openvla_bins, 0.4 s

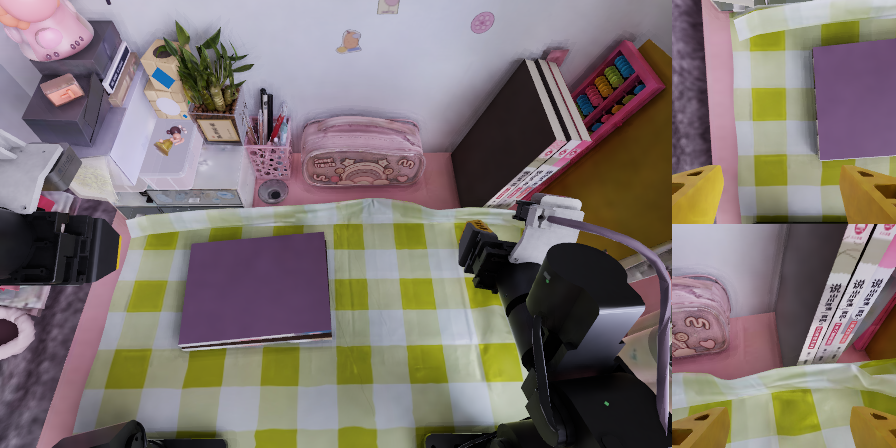R 227 10 474, 13 -61 78, 99 14 -5, 60. L -280 31 373, -1 17 98, 100 0 1, 59. Camera 562, 1 -49 -87

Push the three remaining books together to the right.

128 128 128 128 128 129 163 128 128 128 128 128 128 161
